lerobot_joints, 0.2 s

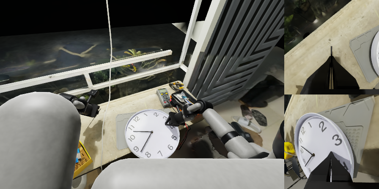R joints -2 26 -15 -96 51 68 -3, 458 -98 32, 15 54 -83, 18 -84 -52, 0. L joints -7 54 -17 -99 45 47 -11, 504 308 69, 41 -23 -88, -31 -95 11, 4. Torso joints 489. Base. Camera 66 61 684, 69 -2 -72, 0 -100 2
{"right_j1.pos": -2.0, "right_j2.pos": 25.6, "right_j3.pos": -15.4, "right_j4.pos": -95.6, "right_j5.pos": 51.1, "right_j6.pos": 67.7, "right_j7.pos": -3.1, "right_grip.pos": 0, "left_j1.pos": -7.1, "left_j2.pos": 53.9, "left_j3.pos": -17.5, "left_j4.pos": -98.6, "left_j5.pos": 45.1, "left_j6.pos": 47.5, "left_j7.pos": -11.4, "left_grip.pos": 4, "t1.pos": 489.3, "forward.pos": 0.0, "left.pos": 0.0, "turn_left.pos": 0.0}

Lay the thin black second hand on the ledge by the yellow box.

{"right_j1.pos": -1.5, "right_j2.pos": 25.5, "right_j3.pos": -15.1, "right_j4.pos": -95.9, "right_j5.pos": 50.9, "right_j6.pos": 67.5, "right_j7.pos": -1.7, "right_grip.pos": 0, "left_j1.pos": -10.6, "left_j2.pos": 46.5, "left_j3.pos": -19.3, "left_j4.pos": -87.9, "left_j5.pos": 37.4, "left_j6.pos": 44.6, "left_j7.pos": -16.1, "left_grip.pos": 0, "t1.pos": 489.3, "forward.pos": 0.0, "left.pos": 0.1, "turn_left.pos": 0.0}
